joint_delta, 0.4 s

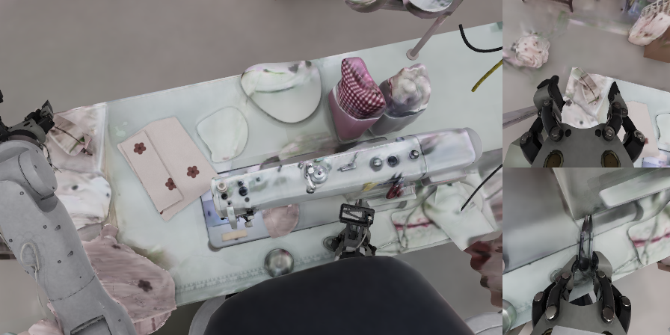R joints -128 -80 65 -130 -106 51 51, 206 -222 17, 52 -34 -78, -40 -91 12, 24. L joints 60 -78 -100 -95 82 4 -68, 578 412 201, 74 20 -64, 26 -97 0, 84. Camera 211 25 1006, 20 -4 -98, -22 -98 0

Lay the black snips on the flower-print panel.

R474529502477535488467476 L500500500500500500500501
